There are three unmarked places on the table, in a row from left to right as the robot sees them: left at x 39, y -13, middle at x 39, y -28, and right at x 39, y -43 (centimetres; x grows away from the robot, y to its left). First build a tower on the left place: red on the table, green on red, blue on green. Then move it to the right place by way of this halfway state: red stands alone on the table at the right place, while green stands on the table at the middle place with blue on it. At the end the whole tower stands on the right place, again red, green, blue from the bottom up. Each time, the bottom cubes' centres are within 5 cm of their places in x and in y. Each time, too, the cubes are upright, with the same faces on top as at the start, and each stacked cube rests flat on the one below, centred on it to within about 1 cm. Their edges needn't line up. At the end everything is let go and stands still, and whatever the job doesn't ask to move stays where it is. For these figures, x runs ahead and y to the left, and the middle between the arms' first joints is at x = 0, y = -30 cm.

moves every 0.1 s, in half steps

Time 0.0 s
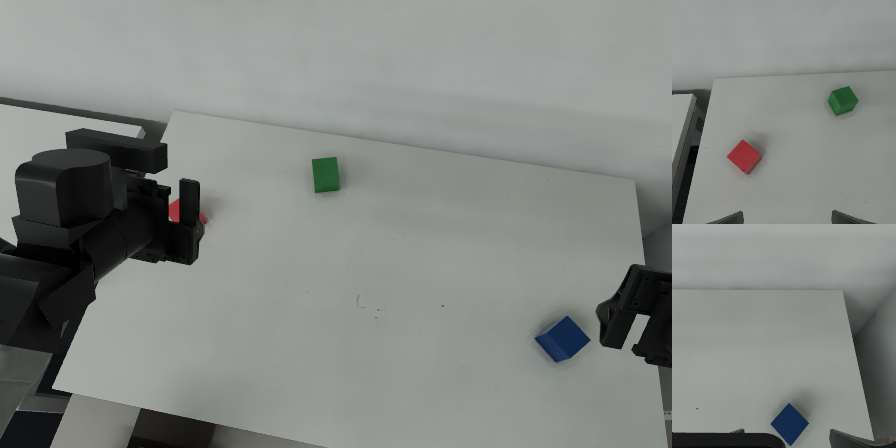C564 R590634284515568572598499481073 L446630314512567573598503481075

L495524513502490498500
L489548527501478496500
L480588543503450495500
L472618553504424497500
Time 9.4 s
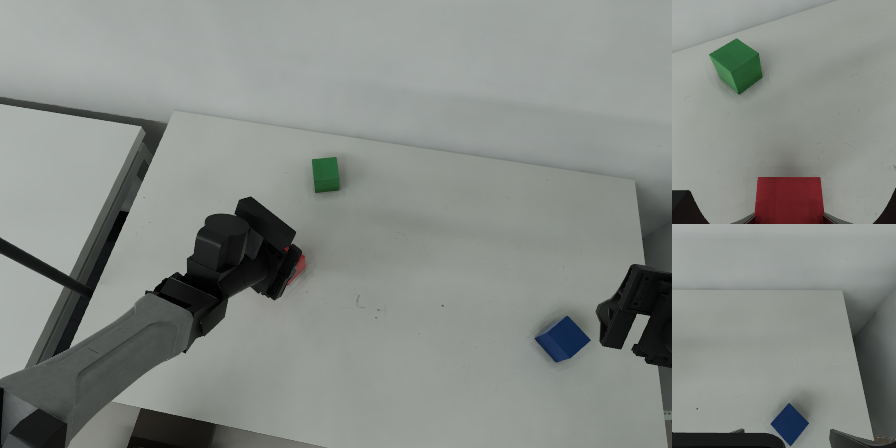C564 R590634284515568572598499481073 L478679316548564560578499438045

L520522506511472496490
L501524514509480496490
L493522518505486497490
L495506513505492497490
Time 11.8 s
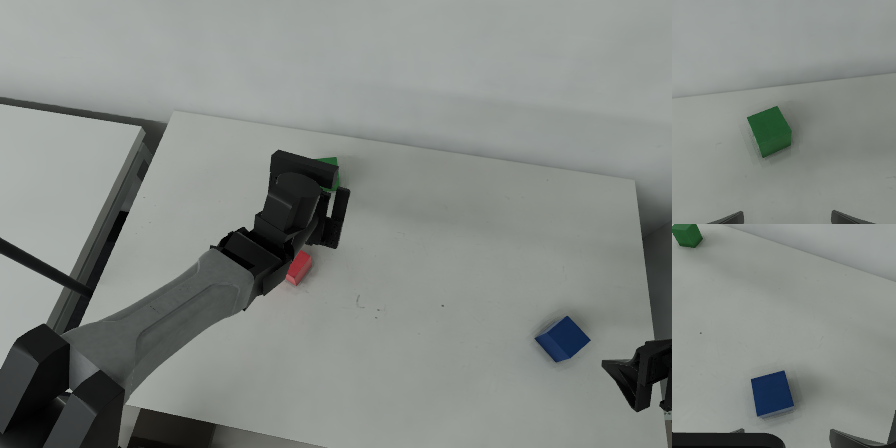C564 R603663274468565569592503539073 L492668339520559578597500475074

R486570480515438505500 L526508597493408504500
R482530489515462503500 L514498577496428503500
R482512493511476502500 L505494556498448502500
R485508495505488505500 L489500518495470505500
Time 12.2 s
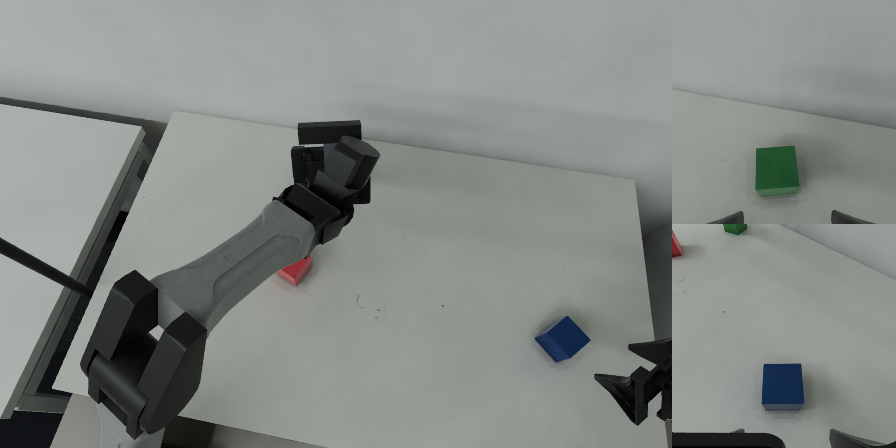C564 R602668273456561566583500556073 L498668353495559581600500506074

R489510494501494506500 L488504500495484505500
R490512492497496507500 L492506491495492505500
R490512492497498507500 L499504494496496503500
R492512491495498507500 L502500498
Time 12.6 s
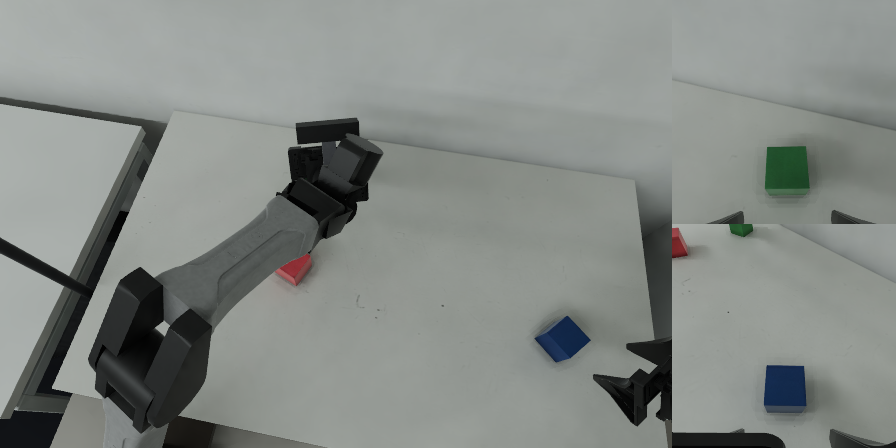C564 R602668273454560566581499558073 L496668353489560579599502513074

R494510493497500507500 L506500499
R495508495 L506498501
R497504496 L508498500
R497502496 L506498499
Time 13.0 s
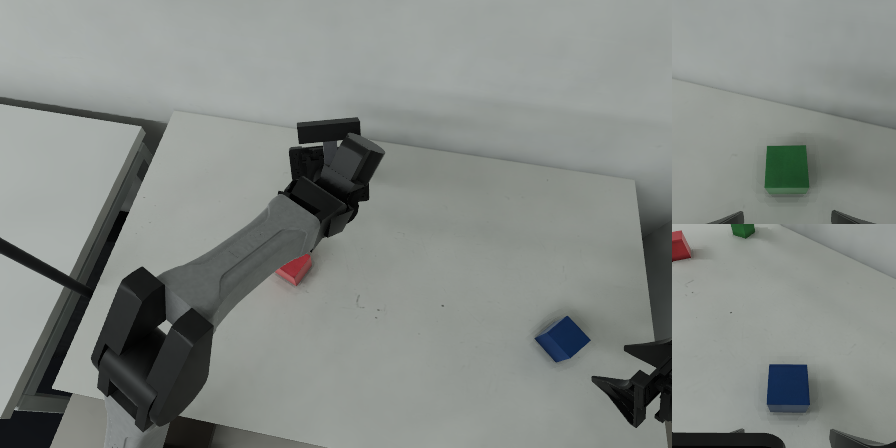C564 R601669273452559565581501558073 L496669353488561579599502513074

R497502496
hold
hold
hold
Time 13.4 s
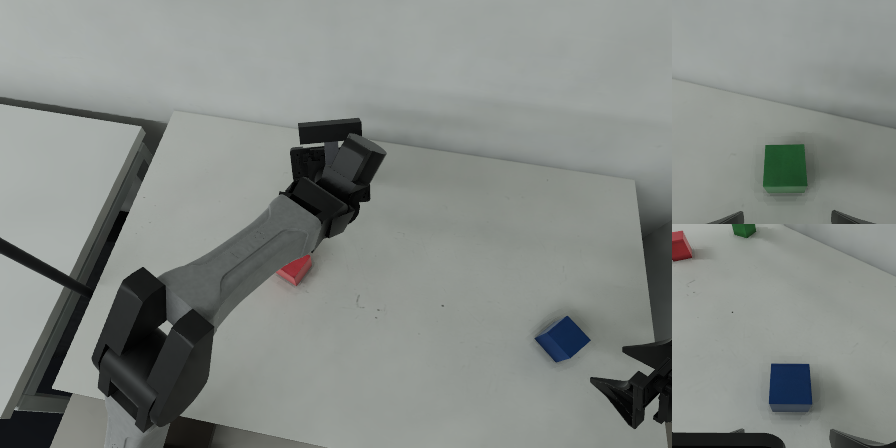C564 R601669272452559565581502558073 L497669353488561579599502513074

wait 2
R494510522 L500510520
R488520543 L502520540
R482540561 L499538557
R478554570 L494554562
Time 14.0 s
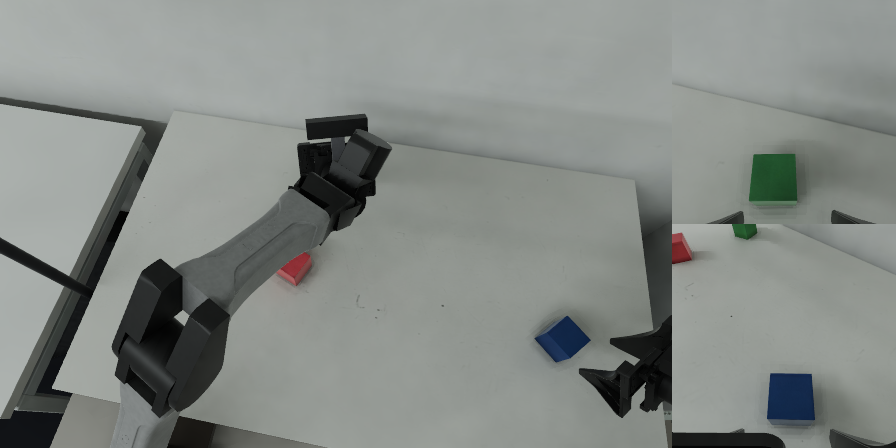C564 R599672276450558564580503559073 L499671357488560579599502513074

R484562560499506496500 L483562559
R493562555500508492500 L483560555
R500550541504508491500 L486544540
R502540532506508491500 L491528528503506495500
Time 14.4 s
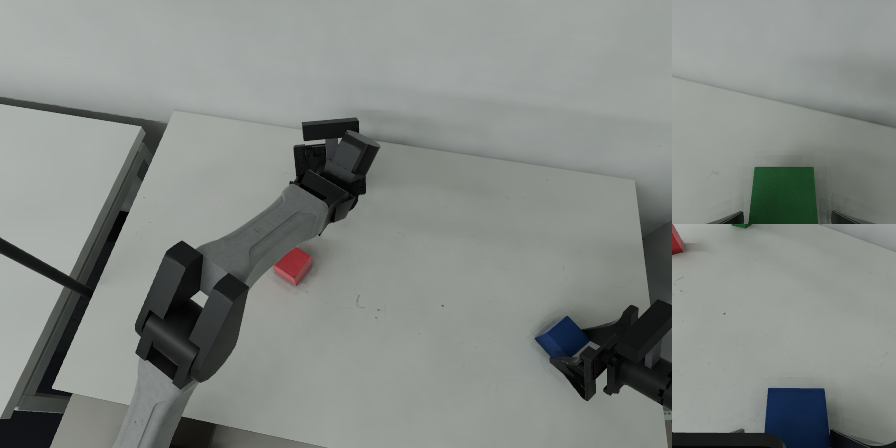C564 R593683282449559563580507559073 L495683364485562577599505515074

R507520525506506491500 L500506520505506495500
R511508522504504491500 L501498514505506495500
R512502520504504491500 L500502508501506496500
R509502516502502491500 L497504505
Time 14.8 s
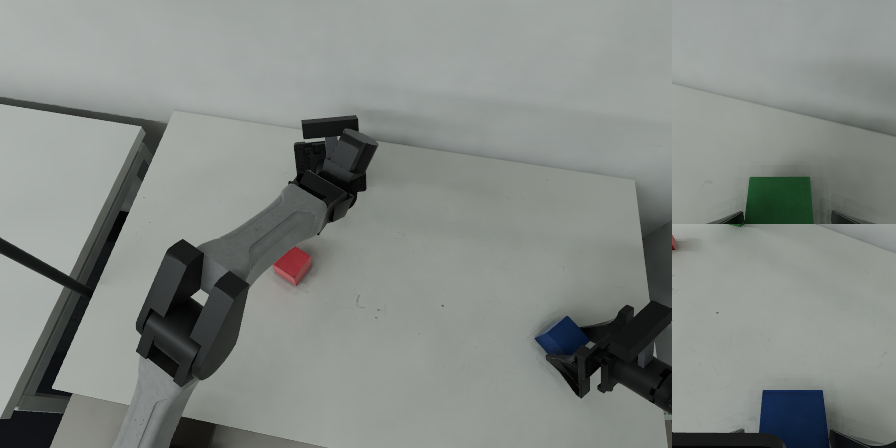C564 R593685283451558565581504558073 L496683366487560579599503514074

R507504513501502494500 L495506503
R506504511499502494500 L495506503
R506504509 L492506502
R506502507 L494504499
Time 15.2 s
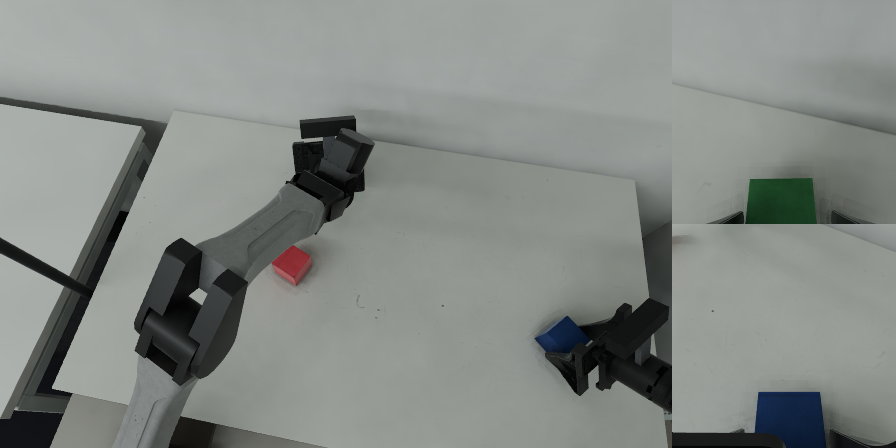C564 R593685284452559565582503558073 L495684366489561578599502513074

R505498505
R503496505 L502494500
R503496504 L504490501
R501496504 L502492502
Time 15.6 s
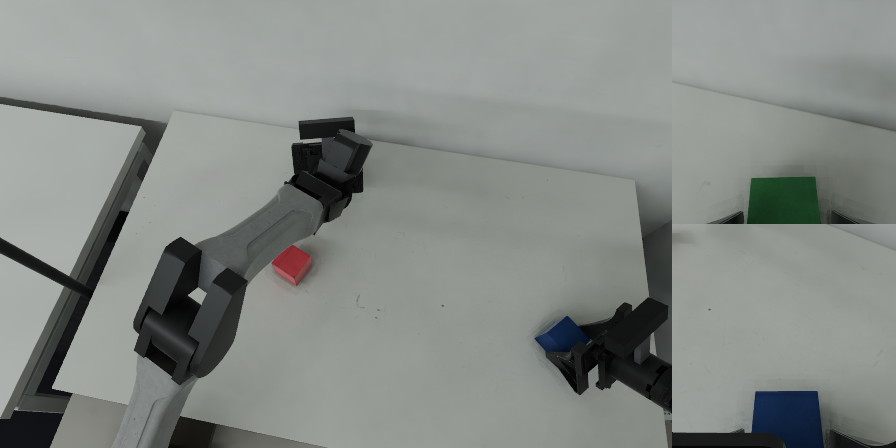C564 R594686284453560565582502557073 L495685366489561578599502512074

R501494504 L502492500
R501496504 L502492500
R501496504 L502492500
L502492500
L502492500
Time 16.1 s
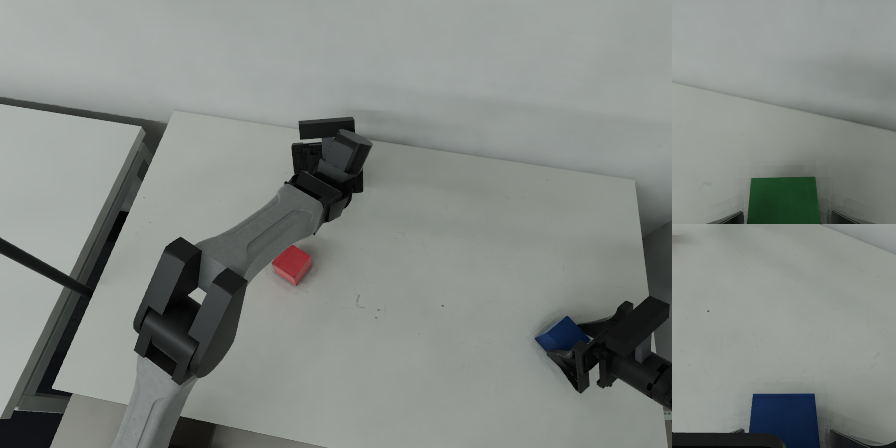C564 R594685284453560565582502557073 L495685366489561578599502512074

L500492500
R500500498500500500460 L500494500502498500460
R500500498500500500460 L500494500502498500460
R500500498500500500460 L500492500502498500460
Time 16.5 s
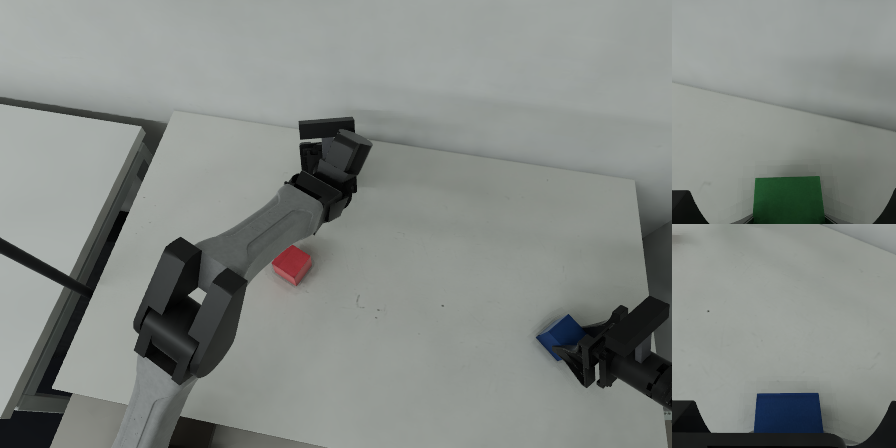C564 R594685284453560565582502557046 L495685366489561578599502512046

R500500498500500500460 L496494503502498500460
R500500498500500500460 L496494503502498500460
R500500498500500500460 L498494502502498500460
R498476498 L500466500
R498454498 L498438500
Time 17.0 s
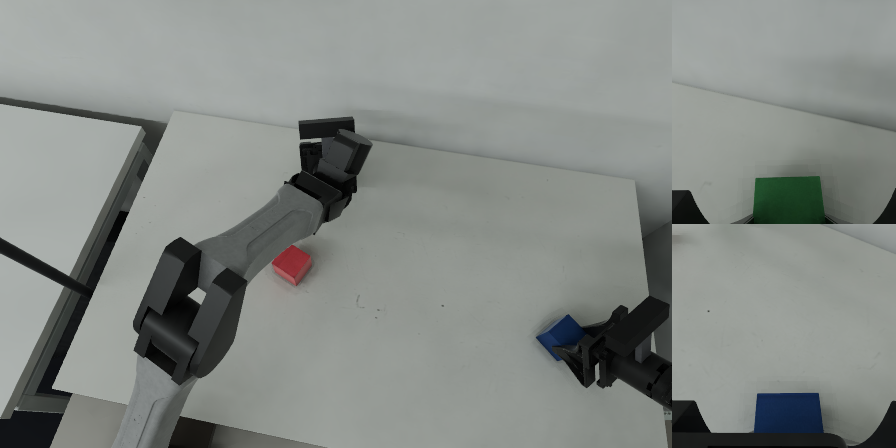C564 R594685284453560565582502557045 L495684366489561578599502512045

R471434500500498500490 L491404477502514500490
R445420503502496500490 L488378460502528500490
R396430503500486500490 L475388409502554500490
R365448501496482503490 L468418374500574500490
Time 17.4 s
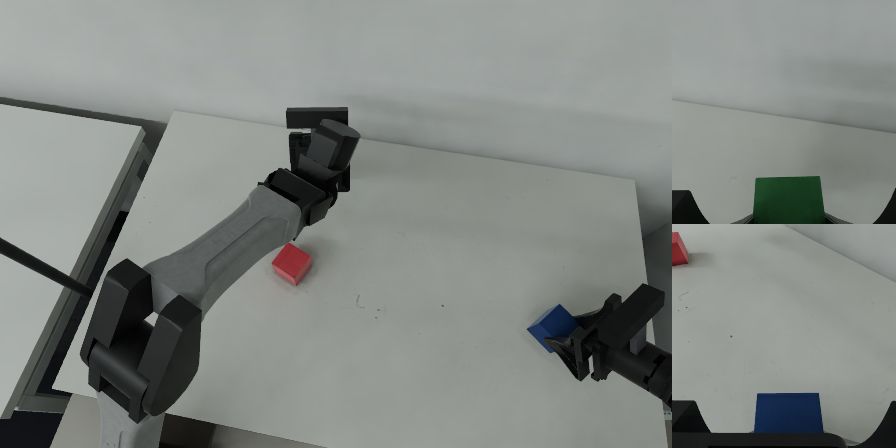C564 R583674286449559563578499563045 L491667355500561580600502498045

R351464500495480503490 L459468349498586500490
R351472498495480503490 L468494351500594500490
R355474499494482501490 L481506365502586498490
R358472505496484501490 L491504375504576497490
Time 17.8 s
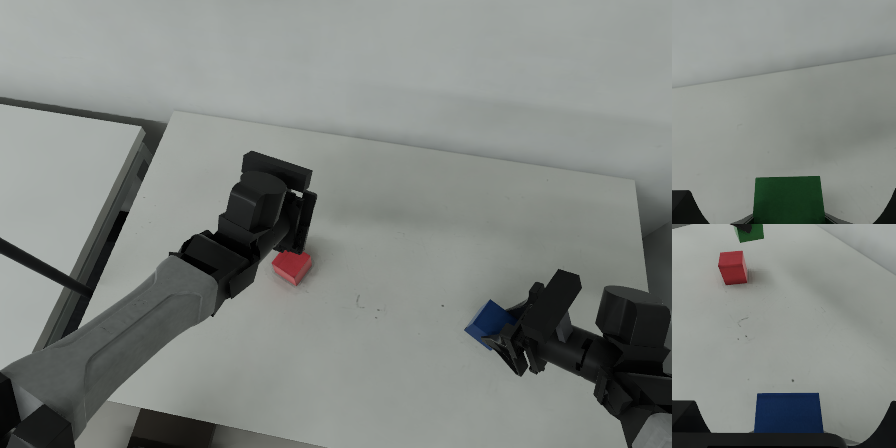C564 R556670286438560551565503576045 L480665328528564572593502462045

R359466510500486500490 L502508410505554495490
R362454522504486499490 L506516438505534495490
R375458528506492499490 L510518471504520497490
R389468527504498499490 L510516490502512498490
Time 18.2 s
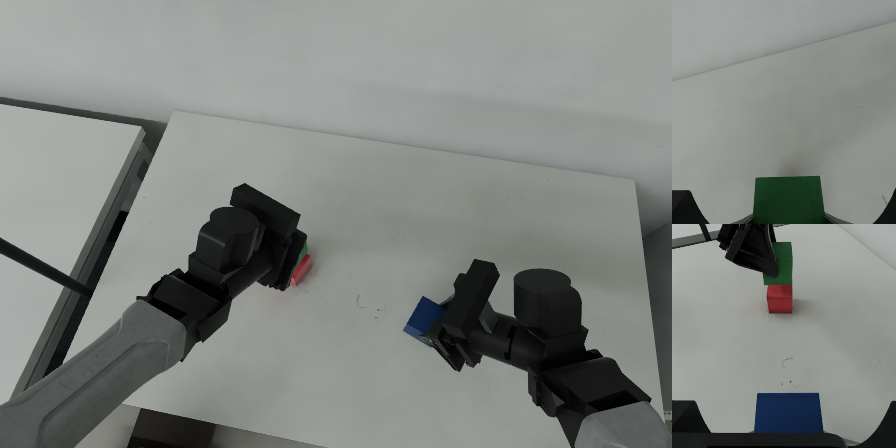C564 R531664287432560542554501584045 L478666317540562568586501448045

R419482521 L511506502502508498490
R442488518498508500490 L511502504502506498490
R473492518500510500490 L509504502500506500490
R491494516500510500490 L508506500500506500490
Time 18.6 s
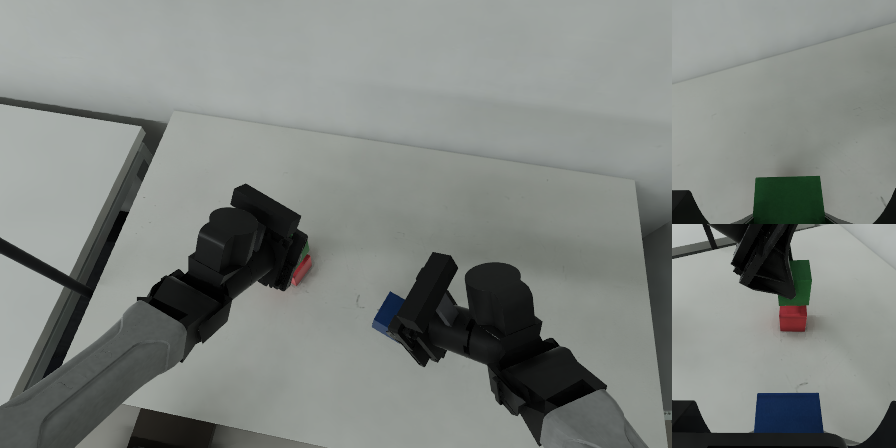C564 R521662288432561542554502584045 L479666318541561568585501447045

R500496512502508500490 L506506501
R500496510 L504508501
R498496511 L502510500
R498494509 L502510498
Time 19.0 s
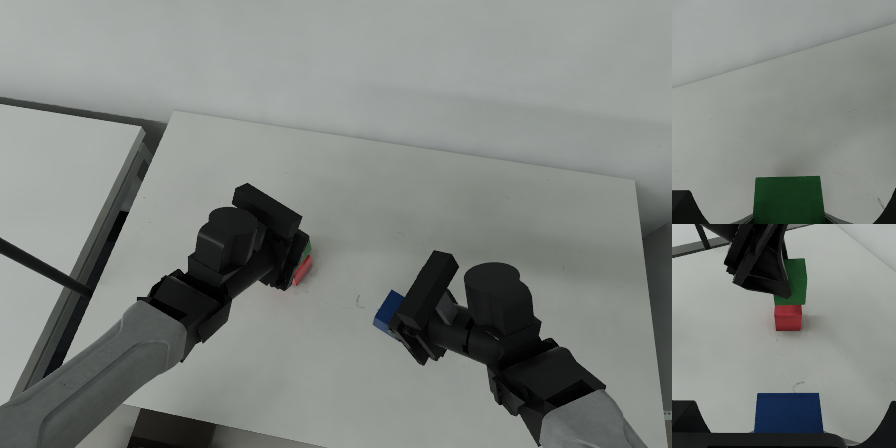C564 R521662288434561544556502583045 L480665318543560568584501445045

R498496509 L500512498
R497496505 L500510498
R498498502 L498508498
L498504498
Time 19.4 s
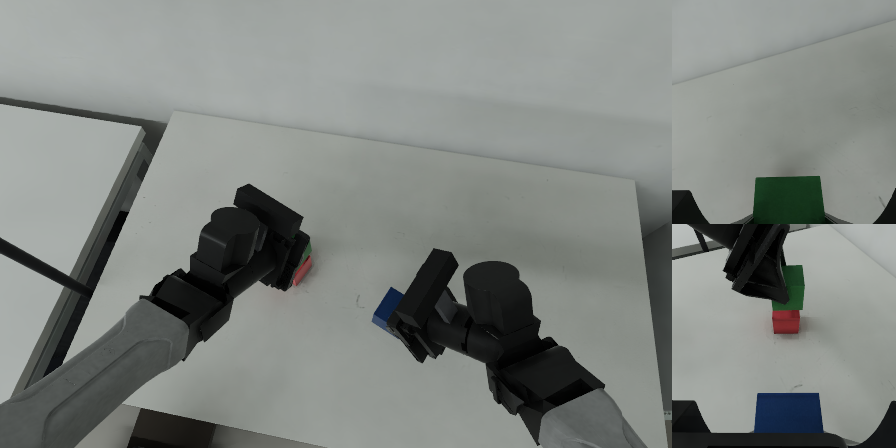C564 R521662289434560545557501582045 L480666318543560567584501445045

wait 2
L498512498
L496522499500502500490
L498528498
L498528500
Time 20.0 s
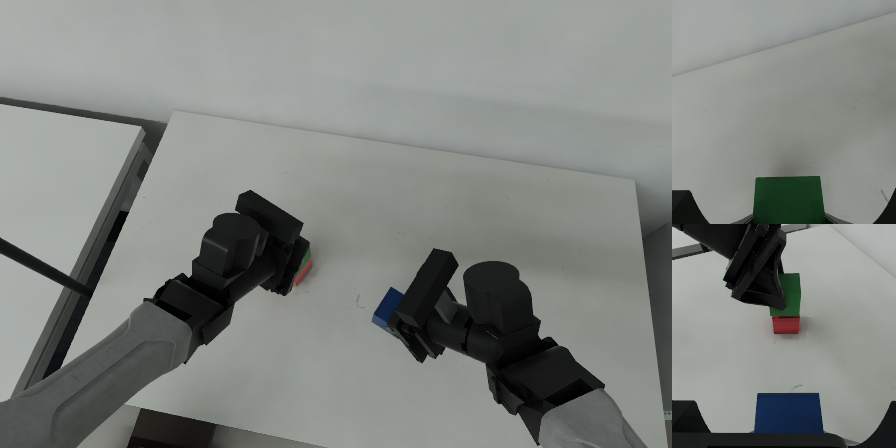C564 R521662289434560545557501582045 L480670317543561566583501445045

L499516506
L500506510
L500498510
L499498506
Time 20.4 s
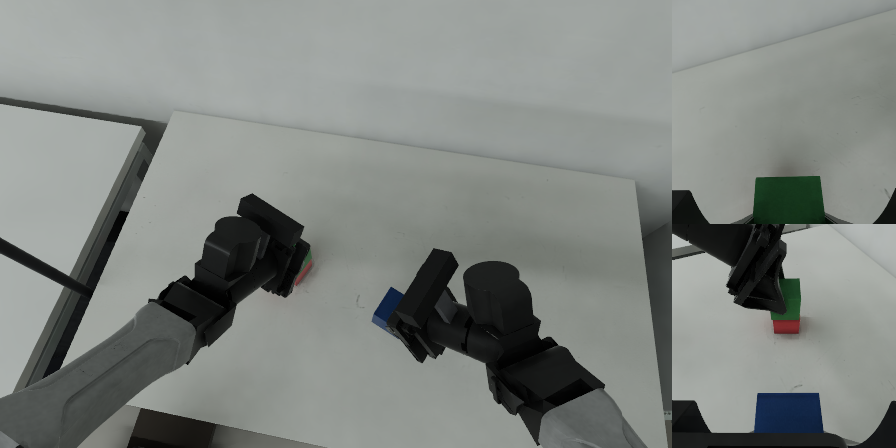C564 R521662289434560545557501582045 L480672317544561566583501444045

L499498504
L499498504
L499498504
L498498502
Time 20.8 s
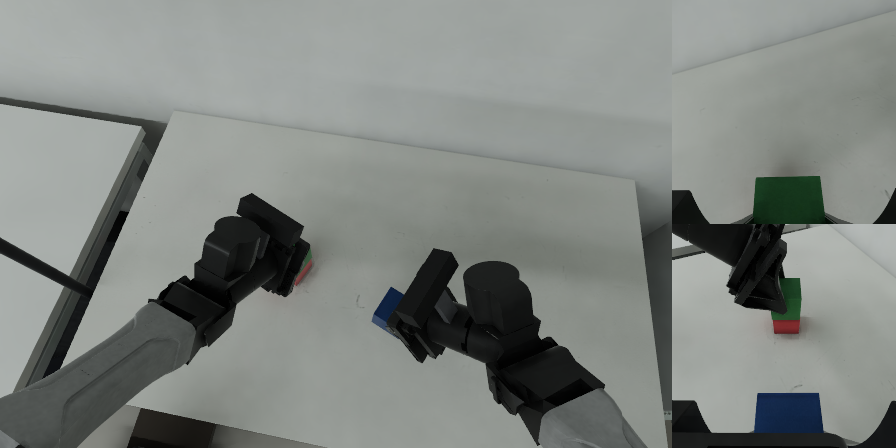C564 R521662289434560545557501582045 L480672317544561566583501444045

hold
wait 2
L500500500500500500529
L500500500500500500529
L500500500500500500528
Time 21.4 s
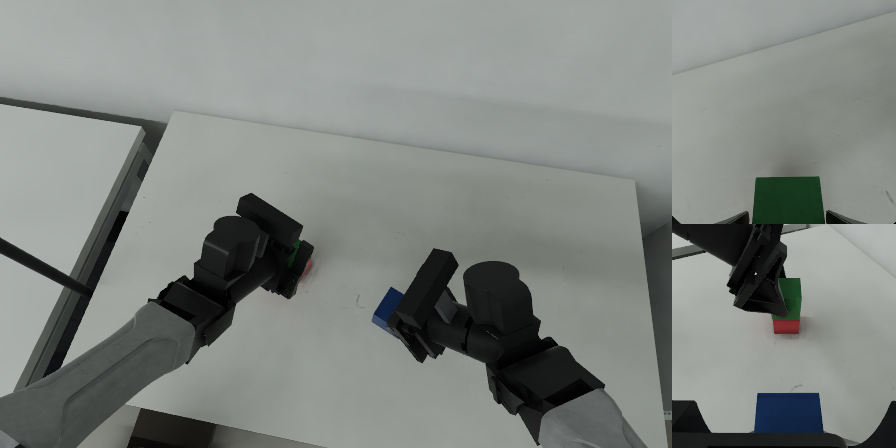C564 R521662289434560545557501582045 L480672317544560566583501444065

L500500500500500500508
hold
hold
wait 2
R478494515 L483488479
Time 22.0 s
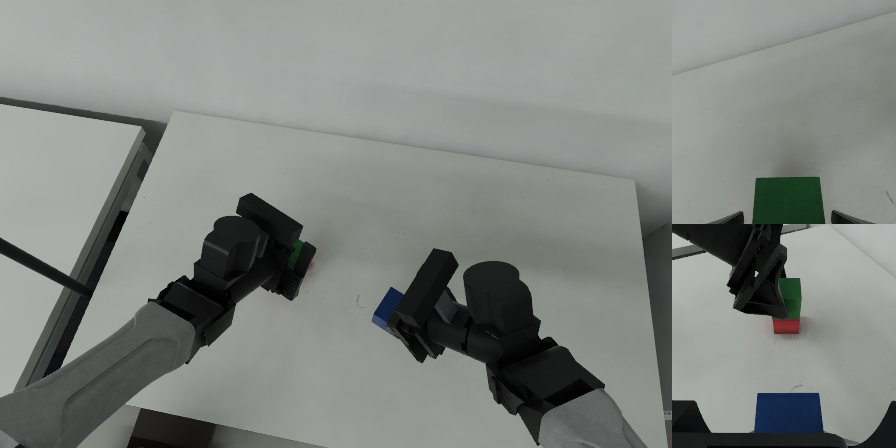C564 R521662289434560545557501582045 L480672318544560566583501444074

R455486530 L469478459
R413476555 L443454420504500497500
R385470568 L429430390509500494500
R382472571496506499490 L425426381514500489500
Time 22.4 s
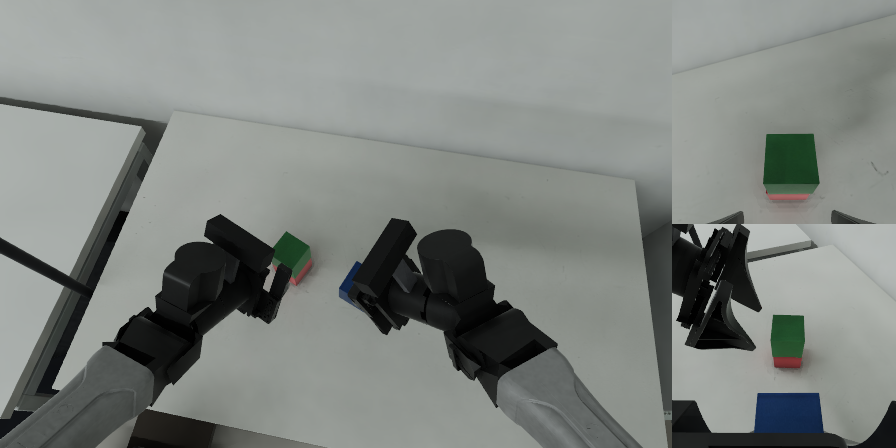C564 R505656300432558544554499584045 L471665306545556570584501445074

R393478567493508497490 L429436382516500489500
R428492547491510496490 L443464403507502493500
R452502532489510494490 L457486419500502498500
R484516509486510493490 L477508448490504502500
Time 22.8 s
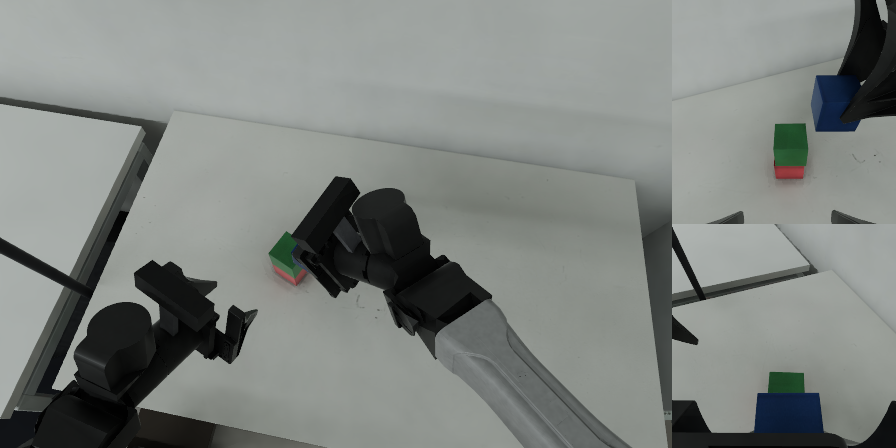C564 R490651310431556546555498583045 L462654293548544576584502446074

R499522496488508492490 L488524464487504505500
R508526488489506494490 L493528477487502505500
R508524488491504494490 L496522482491502504500
R504522491491502496490 L497514486493500504500
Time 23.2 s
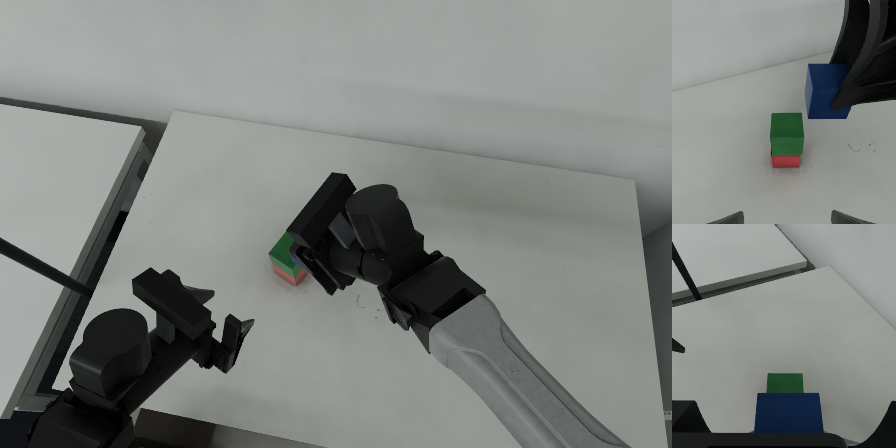C564 R490651310433558547557499582045 L461655291548547574584501445074

R504520491493502495490 L498510488495500503500
R502518491493502497490 L498508492
R501512494 L497504496
R501510496
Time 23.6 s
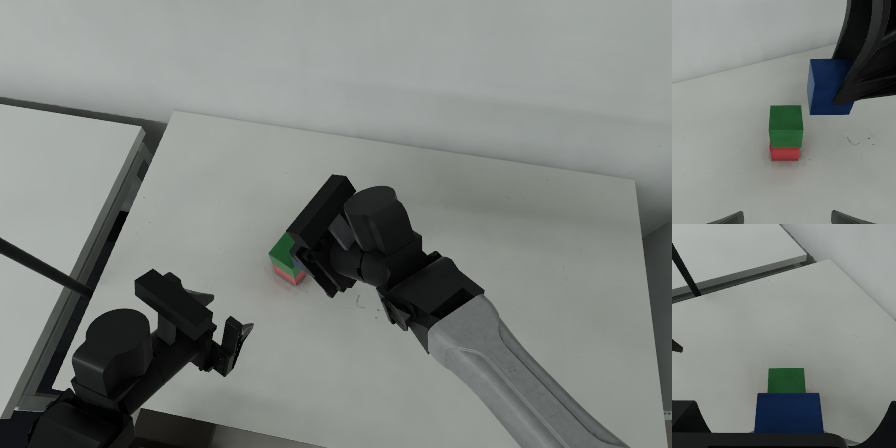C564 R491652309434560546558501582045 L461657290548549573584500445074

R502510498
R502508498
R502506498
R502506498
R502506498
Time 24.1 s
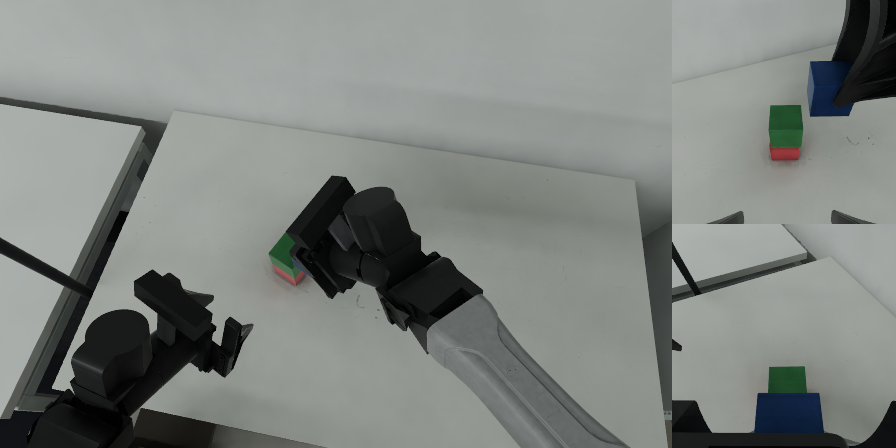C564 R491653309434560545558501582045 L460657289548549573584500445074

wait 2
R498496502
R498496502
R498496502
R498496502
R498496502
R475496519
